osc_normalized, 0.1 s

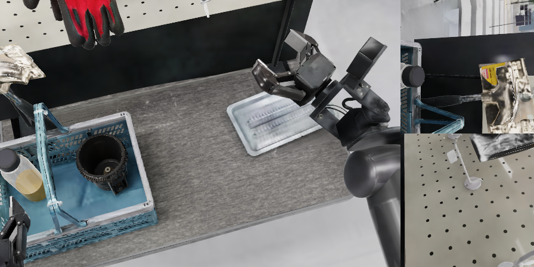R 578 -177 288, 83 55 14, 56 -79 -25, 107. L 422 321 244, 96 3 -29, 3 -100 0, 69. Camera 149 59 921, 42 -12 -90, -27 -96 0

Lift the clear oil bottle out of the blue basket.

[0.000, 0.000, 0.000, 0.000, 0.000, 0.000, -1.00, 0.065, -0.021, -0.099, -0.015, 0.111, 0.002, -0.28]
